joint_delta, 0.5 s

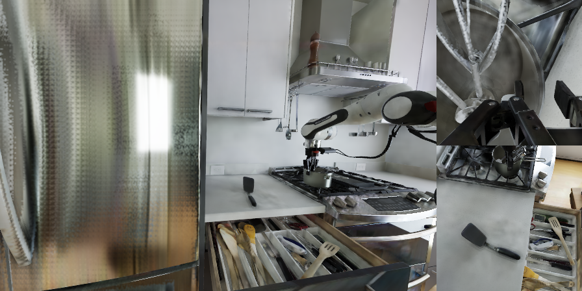R joints -20 17 6 -94 0 112 -26, 627 -165 132, 0 2 -100, -18 98 2, 38. Camera -57 720 380, 94 -34 -9, -33 -94 3

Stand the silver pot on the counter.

R500498502491485507508462
